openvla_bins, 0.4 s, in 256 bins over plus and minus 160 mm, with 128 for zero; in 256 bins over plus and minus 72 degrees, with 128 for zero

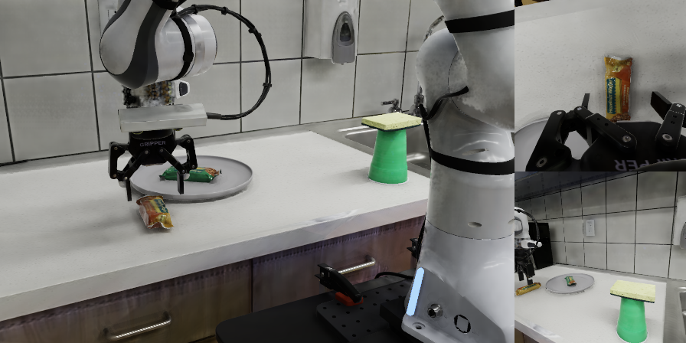R -181 45 964, 1 95 32, -94 12 -33, 88. Camera 402, 0 -95 -32

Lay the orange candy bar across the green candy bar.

129 136 132 129 128 127 255
